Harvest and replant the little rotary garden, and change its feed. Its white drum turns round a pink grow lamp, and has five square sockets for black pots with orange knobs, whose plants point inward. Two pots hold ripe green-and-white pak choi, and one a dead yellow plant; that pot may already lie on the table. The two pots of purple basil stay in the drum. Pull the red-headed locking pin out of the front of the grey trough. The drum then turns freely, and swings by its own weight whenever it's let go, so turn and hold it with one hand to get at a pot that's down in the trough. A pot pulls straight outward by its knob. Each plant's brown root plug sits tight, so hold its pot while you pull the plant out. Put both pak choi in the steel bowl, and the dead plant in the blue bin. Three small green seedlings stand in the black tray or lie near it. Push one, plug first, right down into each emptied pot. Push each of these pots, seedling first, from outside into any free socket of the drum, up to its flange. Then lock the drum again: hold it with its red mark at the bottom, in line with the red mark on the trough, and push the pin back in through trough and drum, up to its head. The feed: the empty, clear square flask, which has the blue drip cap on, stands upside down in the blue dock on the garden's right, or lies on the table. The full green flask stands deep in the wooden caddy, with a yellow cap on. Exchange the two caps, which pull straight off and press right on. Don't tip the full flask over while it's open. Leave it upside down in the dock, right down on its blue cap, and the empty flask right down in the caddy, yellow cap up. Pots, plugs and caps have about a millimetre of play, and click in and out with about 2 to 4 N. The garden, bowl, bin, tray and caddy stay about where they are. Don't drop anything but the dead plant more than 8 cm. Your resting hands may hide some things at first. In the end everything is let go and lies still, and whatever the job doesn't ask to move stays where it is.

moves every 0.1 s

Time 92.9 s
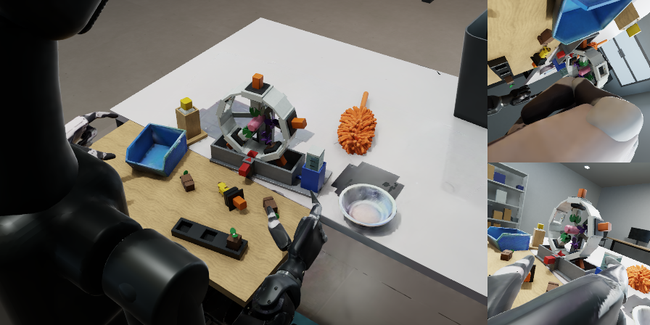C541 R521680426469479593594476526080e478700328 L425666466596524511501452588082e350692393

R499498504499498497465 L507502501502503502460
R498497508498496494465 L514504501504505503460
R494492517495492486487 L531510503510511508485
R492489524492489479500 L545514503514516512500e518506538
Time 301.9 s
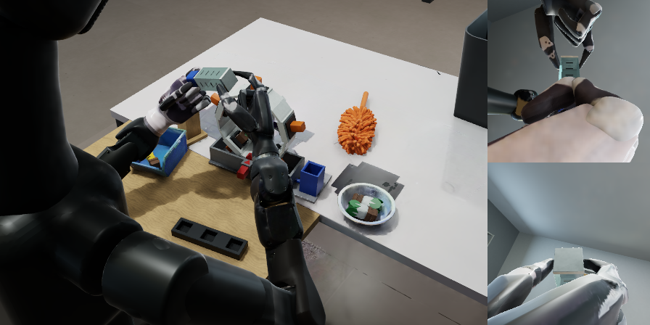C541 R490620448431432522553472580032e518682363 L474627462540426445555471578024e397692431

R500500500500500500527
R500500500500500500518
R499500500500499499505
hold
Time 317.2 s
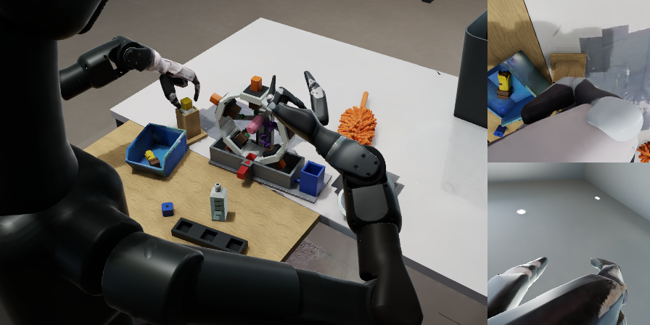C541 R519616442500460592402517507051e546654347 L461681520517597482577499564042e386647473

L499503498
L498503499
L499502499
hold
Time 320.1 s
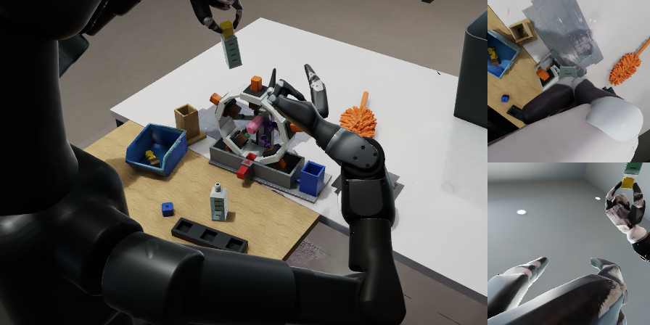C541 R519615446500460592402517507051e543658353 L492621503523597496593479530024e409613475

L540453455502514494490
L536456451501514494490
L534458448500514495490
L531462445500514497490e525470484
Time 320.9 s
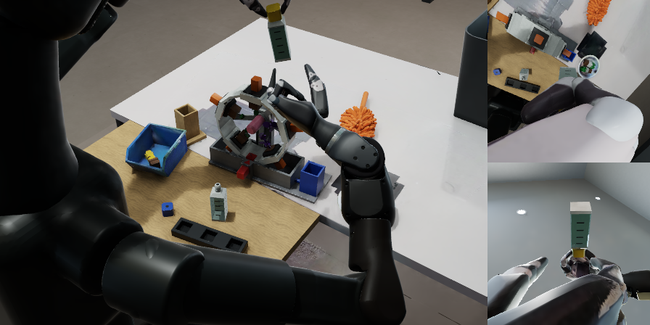C541 R519615446500460592402517507051e543658353 L514596464522597487597477497024e428594463

L510477456504507505490
L506484471503504504490e507474483
L504487480502502502490e501478488
L501491494
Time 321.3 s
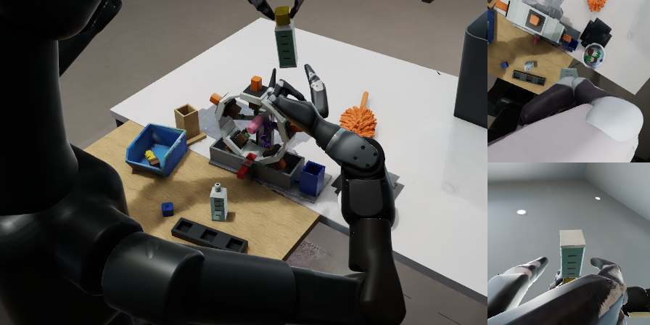C541 R519615446500460592402517507051e543658353 L516592452515598489598484490024e432586457

L501493498
L501496499
L501496499
L501496499
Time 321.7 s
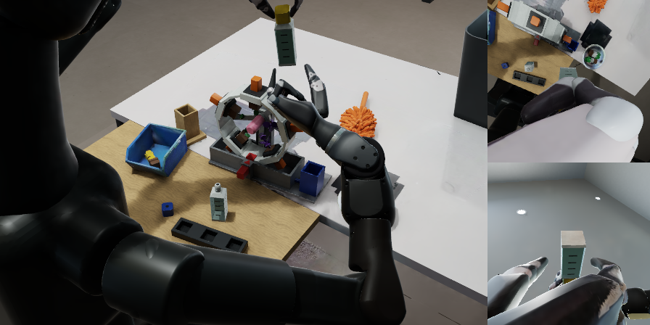C541 R519615446500460592402517507051e543658353 L516591452515598490598484490024e432585456

L501496499
L501497499
hold
hold
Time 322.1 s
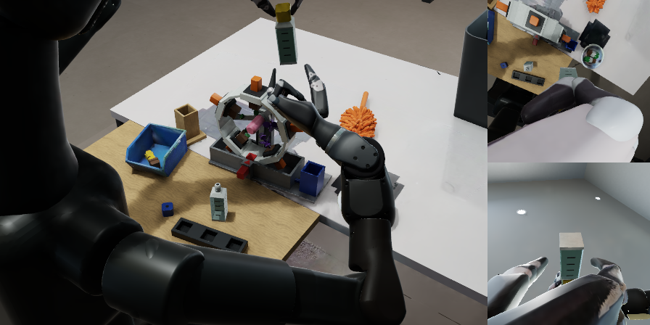C541 R519615446500460592402517507051e543658353 L516591452516598490598483491024e432585456

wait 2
R499499504499502502500
R498497508497504503500
R496493513497505503500
R495491515497506503500
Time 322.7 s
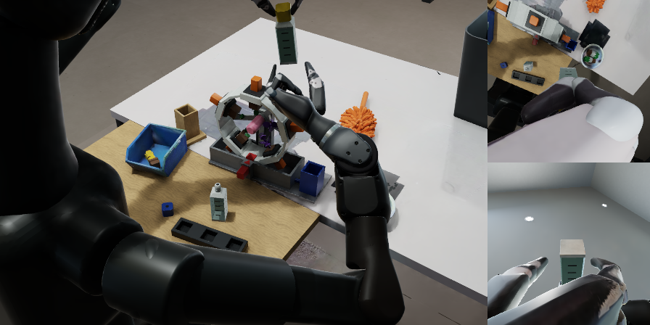C541 R520614450508465593402514513051e543658355 L516590452516598490598483491024e432585456

R496491515499503502500
R497492513
R499494512
R499494510
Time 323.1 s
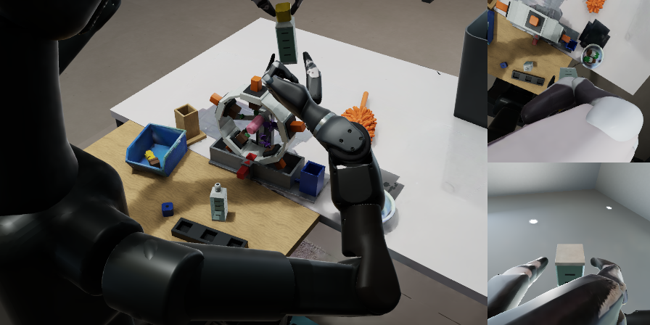C541 R519612454510466593402512515051e542657359 L516590452516598490598483491024e432585456

R498496506e503492504
R499498503e503494501
R500498500
R502497499
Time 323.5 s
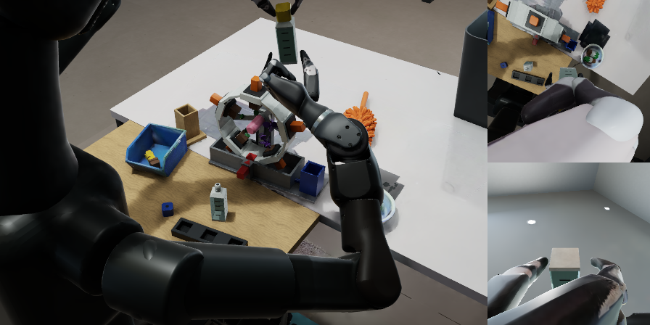C541 R518612456509466594402513514051e542655360 L516590452516598490598483491024e432585456

R500497499
R500497500
R501498500
hold
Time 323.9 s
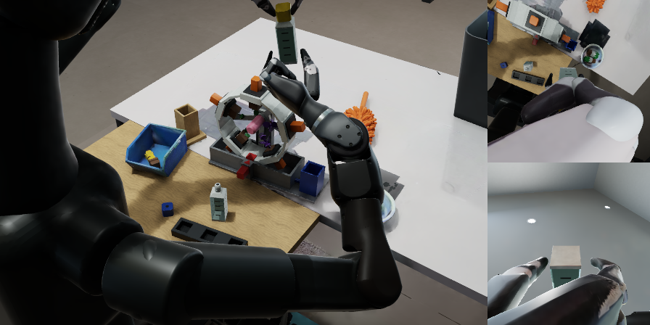C541 R518611455509465593402513514051e542655360 L516590452516598490598483491024e432585456

hold
hold
R501499500500500500460
R502498501500500500460
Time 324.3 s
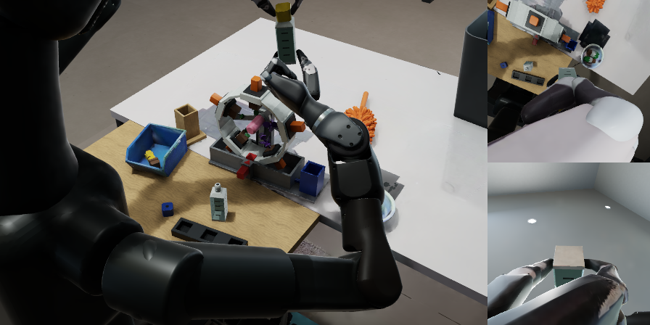C541 R519611456509465593402513514032e543655360 L516590452516598490598483491024e432585456

R501498501500500500472
R501499500499500500473
R500499500499500500473
R500499500500500500473
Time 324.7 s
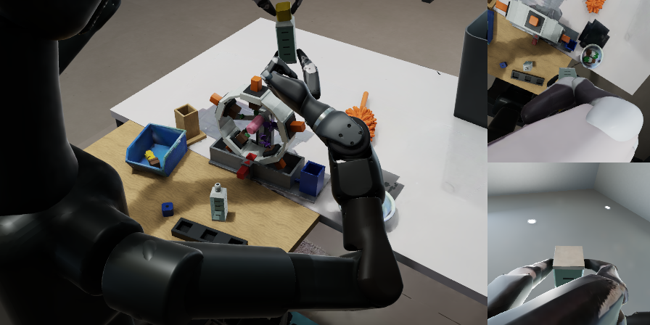C541 R519611456509466593402513514031e543654360 L517590452516598490598483491024e432584456

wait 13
L499497500
L499494499
R499505499501498499490 L498488498
R498511498501497499490 L497484498
R497521496502495499490 L497478498e496479490
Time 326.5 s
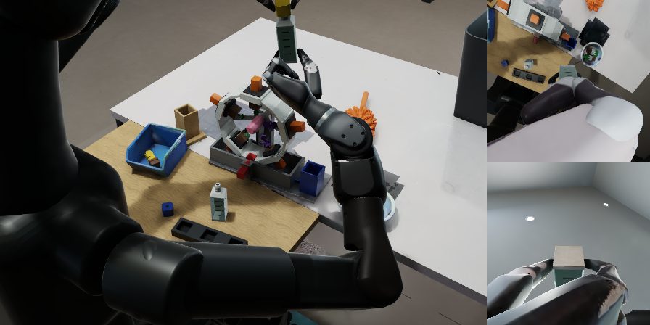C541 R519611455507464593402513513031e543654360 L516588451516598489598483490024e433583455

R495530494502493499490 L497475499e496476487
R496527497501494499490 L496495511498499499490
R497520499500496500490 L496516516492499498490
R497511500 L490539531488496500490
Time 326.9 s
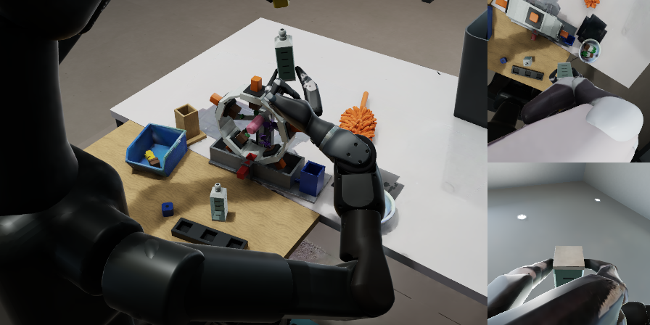C541 R518619453500461592401514506031e540659359 L515584452518597485598481490024e431580454

R497506500 L485551543487493502490
R497503500 L481557544488492503490
R497503500e496506502 L480560540489492505490
R498502500e496506502 L477564528490495506490e473536524
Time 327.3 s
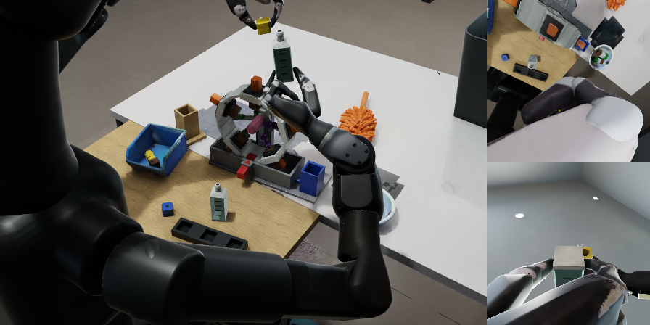C541 R517619453499460592401514505031e540660360 L508606469516594470599484503024e421596467

L476566520491496506490e471536522
L471567507494500508490
L470565492495504509490
L472560476500509508490
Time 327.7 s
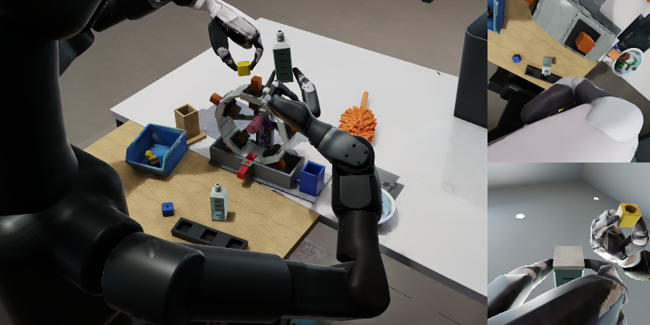C541 R517620453499461592401514505031e539661360 L498630468506593463600494502024e411609474

L475557467504512508490
L477555461506514506490
L479553458506514505490
L480552457504511503490
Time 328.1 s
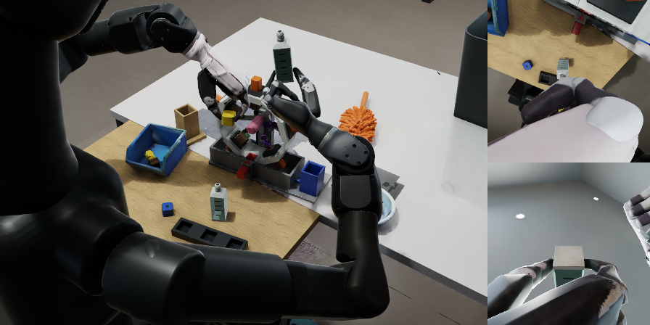C541 R517620453499461592401514505031e539661360 L490650453493596472599502484024e406619476

L481552457503509501490
L483549464502503499490
L486546470500498498490
L491539481
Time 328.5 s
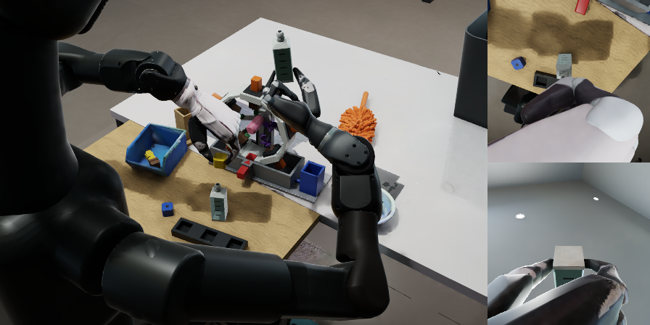C541 R517620453499461592401514505031e539661360 L485668441495597476598500482024e403630476

L493534489499498500490
L497523498e496525496
L498516498e497521496
L499511500
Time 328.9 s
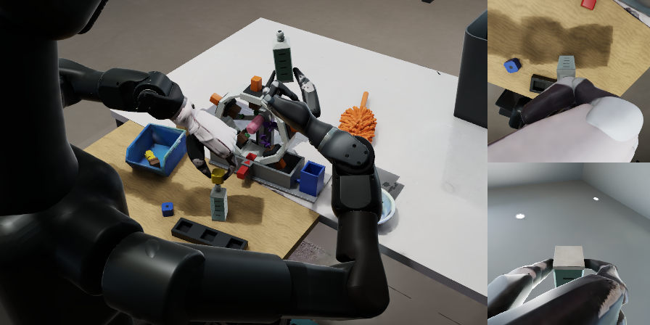C541 R517620453499461592401514505031e539661360 L484676440496597475599500484024e401637474

L499509503
L500504503
L499502501
hold
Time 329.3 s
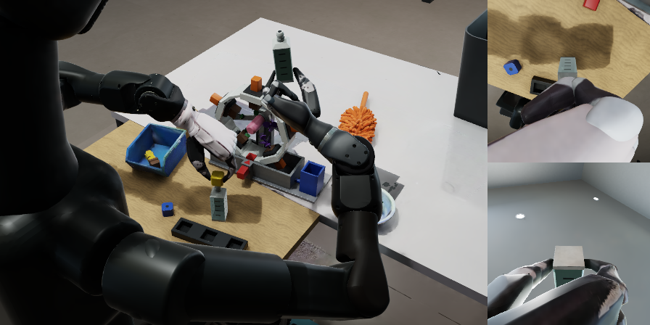C541 R517620453499461592401514505031e539661360 L483678441496597475599500484024e401639474

hold
L500503500500501498490
L499505501501501497490
L498506501
L498506502501500499490
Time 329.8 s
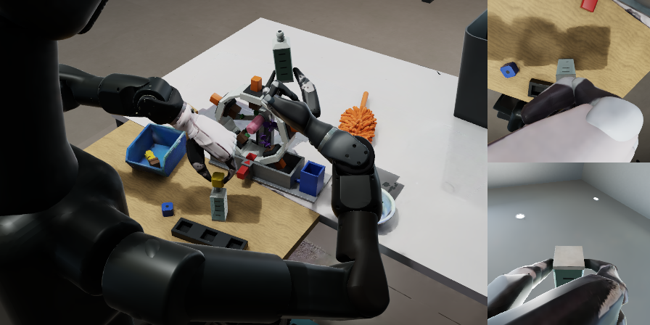C541 R517620453499461592401514505031e539661360 L484679441498597476599497483024e400640474

L499506503
L498506504e496511497
L498506504e497512497
L499507503
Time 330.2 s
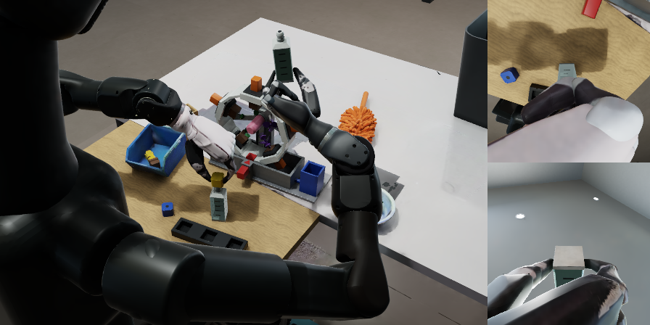C541 R517620453499461592401514505031e539661360 L483681443499597477599497483024e398643473

L499507501
L499507500
L499505499
L500502499
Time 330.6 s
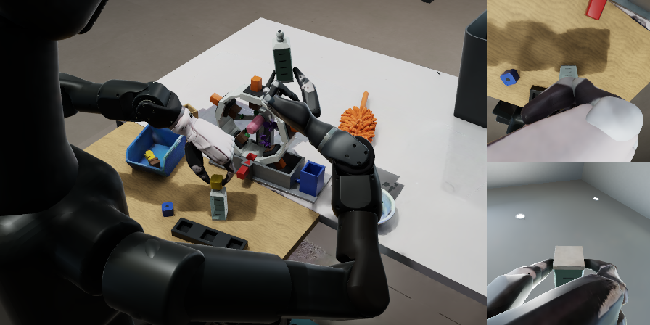C541 R517620453499461592401514505031e539661360 L483682443499597477599497484024e398644473

hold
hold
L500504499
L500508499
L499511499
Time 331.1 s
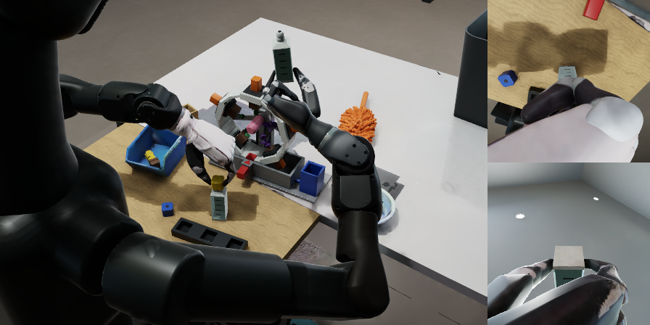C541 R517620453499461592401514505031e539661360 L483684443500597477599496483024e398645473

L498512499
L499508499
L499505500e500507497
L498505501e499507498
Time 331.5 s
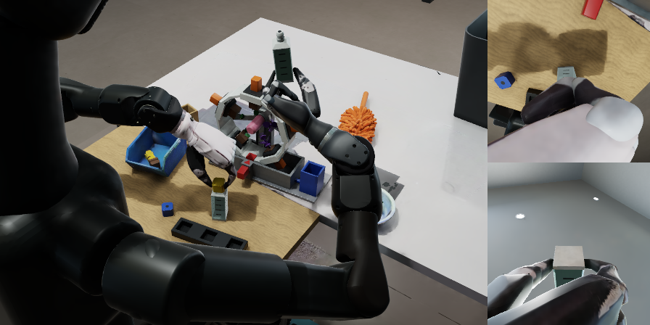C541 R517620453499461592401514505031e539661360 L484685443501597477598495483024e398647472

L498505500
L498505500
L498505500
L497505500
L497505501
L497505501
L498505501
L498505501
L497505501
L497505501
L497501501
L497497501
L498487501
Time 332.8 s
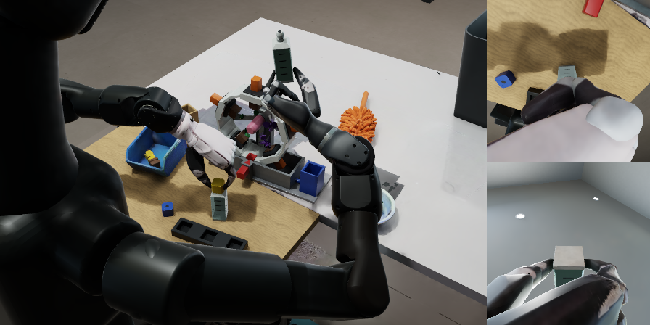C541 R517620453499461592401514505031e539661360 L483685443499597476598497483024e398647472

L500478501
L500471506501500497490
L499467512502500495490e493492504
L492467530504496494490e481491505
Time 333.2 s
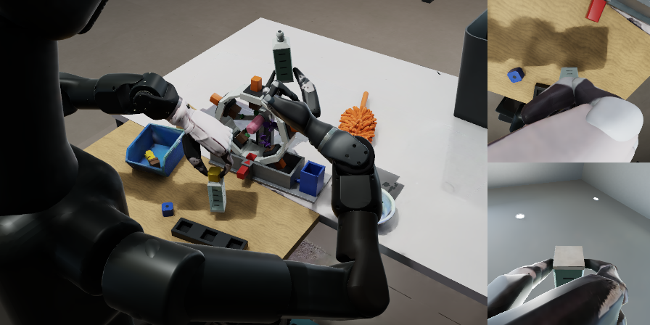C541 R517620453499461592401514505031e539661360 L482676446500597477599496484024e395643473

L486467542505492493490
L479470554507488496490
L477471558508487498490
L477472560507485499490
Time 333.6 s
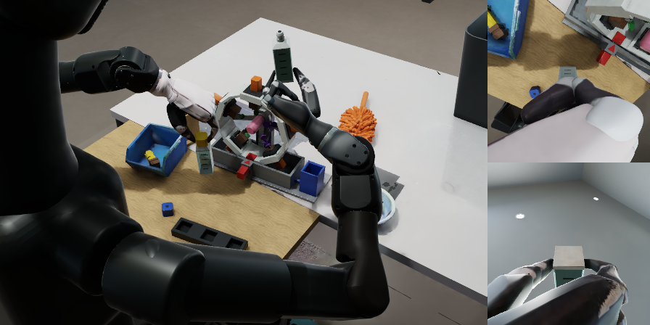C541 R517620453499461592401514505031e539661360 L474667466506599486600493499024e385637475

L477471561506484500490
L478474562504482501490e484485501
L480476563503481502490e490488501
L484478563500479500490
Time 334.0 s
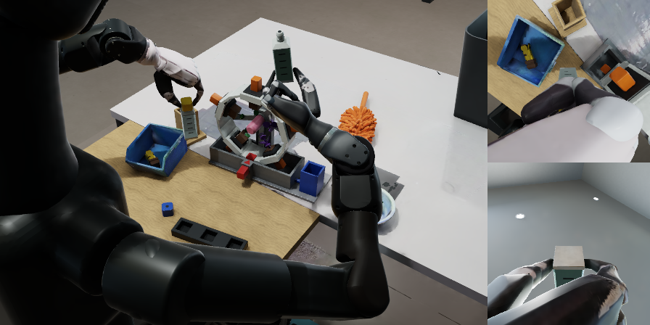C541 R517620453499461592401514505031e539661360 L465660490505599491597497524024e379631476

L487478564499478498490
L492479562498477496490
L495479558496477495490
L499482542494480494490
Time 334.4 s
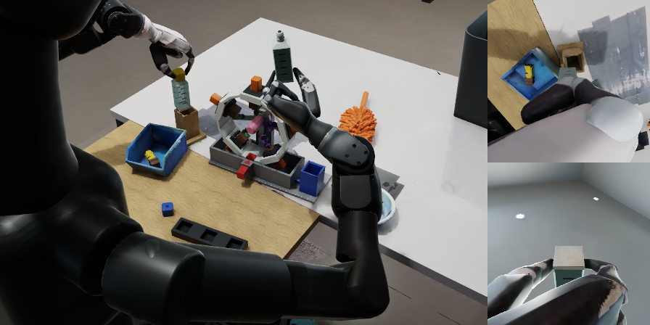C541 R517620453499461592401514505031e539661360 L459656515511599489584497554024e380628477

L503484527492484494490
L504496512494492496490
L505506504498497497490
L504510500
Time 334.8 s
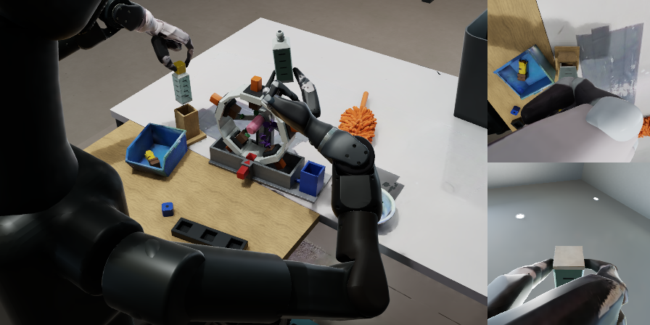C541 R517620453499461592401514505031e539661360 L460656520516597484577498564024e383628477

L503510498
L502507499
L502504499
L502501500e502508499
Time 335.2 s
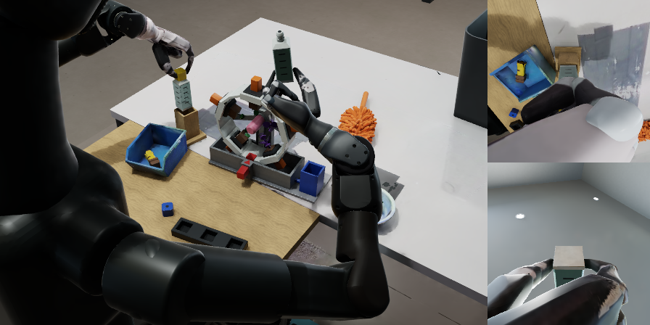C541 R517620453499461592401514505031e539661360 L460660520516597484577498564024e383630477

L503498500e503506499
L504496498
L503496498
L502495499
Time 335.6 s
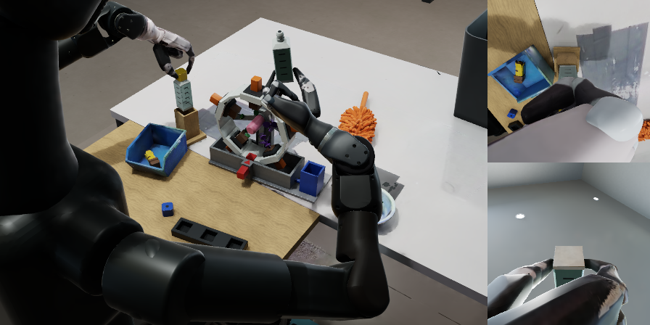C541 R517620453499461592401514505031e539661360 L460660520517597484577497564024e383632477

L502495499
L502496499
L501498499
hold
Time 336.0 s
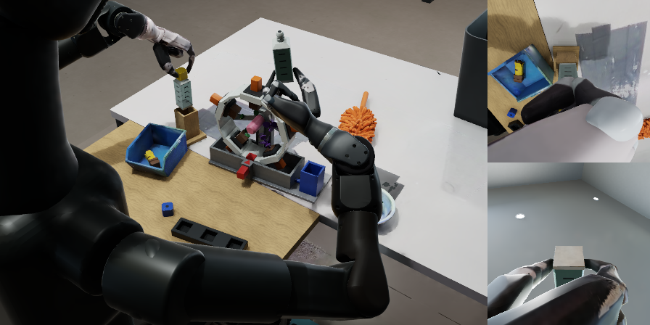C541 R517620453499461592401514505031e539661360 L460659520517597484577497564024e383632477

hold
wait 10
L501502499
L501504497499500501490
L500506496
